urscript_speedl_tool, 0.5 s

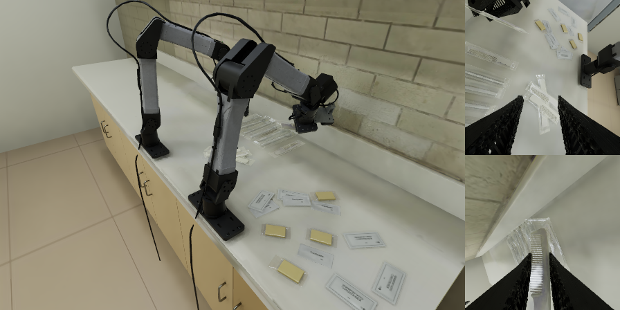R 251 446 848, 11 76 64, 13 63 -77, 27. L 33 400 874, 34 70 -63, -60 -35 -72, 55. Camera 562, 0 56 83, 100 0 0

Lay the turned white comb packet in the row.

speedl(in_tool([0.025, 0.111, 0.084, -0.66, 0.23, -1.03]), a=5) # right
rq_move(197) # right
speedl(in_tool([-0.138, 0.081, 0.074, 0.69, -0.63, -0.93]), a=5) # left
rq_move(120) # left
